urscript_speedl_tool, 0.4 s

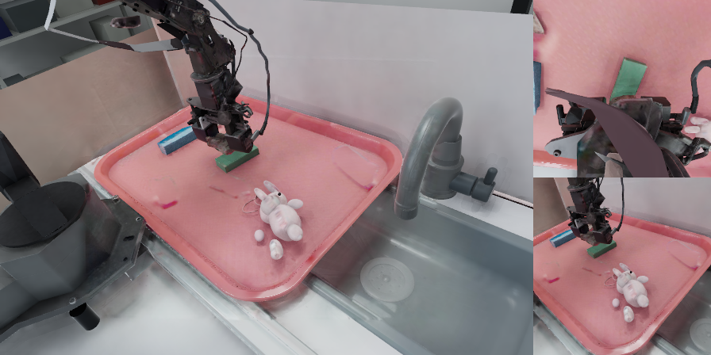R -105 265 416, 0 100 0, 83 0 -56, 33. Camera 316, -10 64 76, 99 16 0

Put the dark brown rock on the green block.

speedl(in_tool([0.010, 0.004, 0.022, 0.00, -0.01, -0.07]), a=5)
rq_move(255)
